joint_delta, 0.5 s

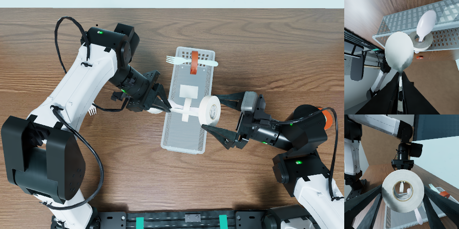R joints 9 59 23 30 -60 -4, 251 -67 255, 36 93 -5, 93 -37 -3, 73. L joints -17 110 92 -80 48 -81, 288 37 188, -29 -69 -67, 93 -37 -2, 6. Camera 54 25 792, 34 0 -94, 0 -100 0

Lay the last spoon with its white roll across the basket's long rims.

R527541453595527503477 L500500500500500500494
